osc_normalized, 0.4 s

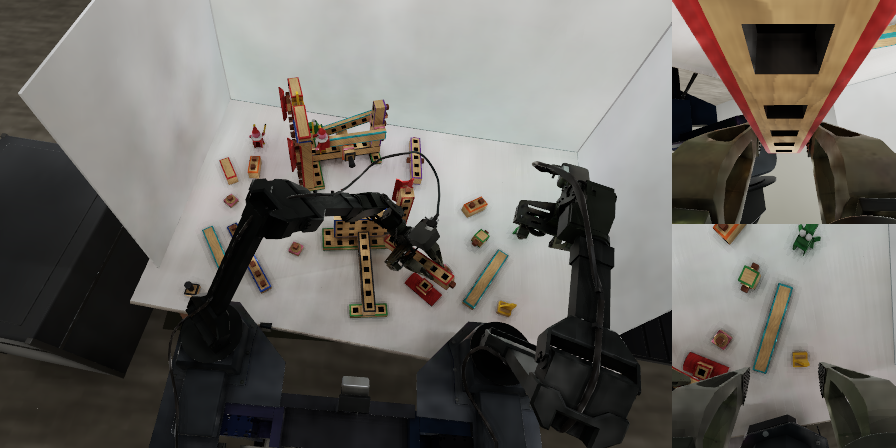R 219 -362 267, 18 -7 -98, -30 -95 1, 55. L 198 -182 120, -45 -69 -57, 77 -62 16, 31. Camera -197 31 996, 50 3 -87, 7 -100 1

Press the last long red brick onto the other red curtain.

[0.000, 0.000, 0.000, 0.000, 0.000, 0.000, -0.64, -0.001, 0.003, -0.059, 0.000, 0.000, 0.000, 1.00]
